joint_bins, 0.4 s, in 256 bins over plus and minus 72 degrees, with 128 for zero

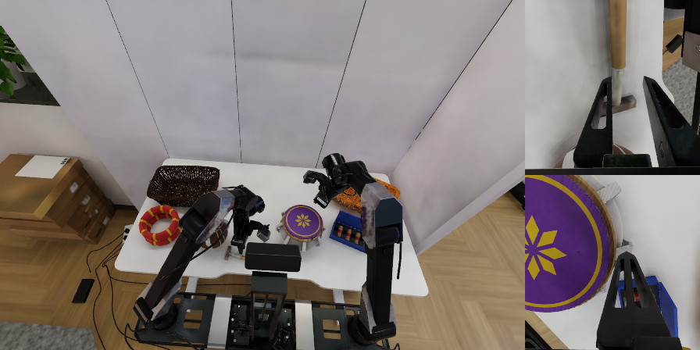R joints 16 125 -109 60 14 -41, 394 -184 178, 18 29 -94, 85 -53 0, 0. L joints -37 137 -96 65 -16 63, 232 91 61, -36 -4 -93, -92 17 35, 27. Camera -130 13 928, 65 2 -76, 6 -100 2

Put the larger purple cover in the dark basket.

128 128 128 128 128 128 0 114 104 152 90 147 123 72
